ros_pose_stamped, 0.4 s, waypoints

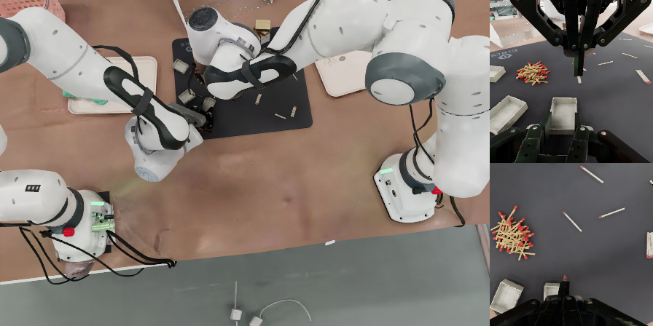R 348 53 64, 1 1 -100, -46 -89 -1, 2. L 307 99 17, 74 -45 -50, -52 -85 0, 32. Camera -163 3 1040, 25 -2 -97, -11 -99 -1
right_pose: {position: {x: 0.3478, y: 0.0525, z: 0.0645}, orientation: {x: -0.971, y: 0.239, z: -0.003, w: 0.004}}
right_gripper: {position: 0.0019}
left_pose: {position: {x: 0.3071, y: 0.0993, z: 0.0171}, orientation: {x: 0.833, y: -0.236, z: 0.482, w: 0.135}}
left_gripper: {position: 0.0321}

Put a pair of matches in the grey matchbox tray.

right_pose: {position: {x: 0.3524, y: 0.0676, z: 0.0561}, orientation: {x: -0.962, y: 0.273, z: -0.003, w: -0.001}}
right_gripper: {position: 0.0000}
left_pose: {position: {x: 0.3070, y: 0.0993, z: 0.0171}, orientation: {x: 0.834, y: -0.236, z: 0.481, w: 0.135}}
left_gripper: {position: 0.0314}
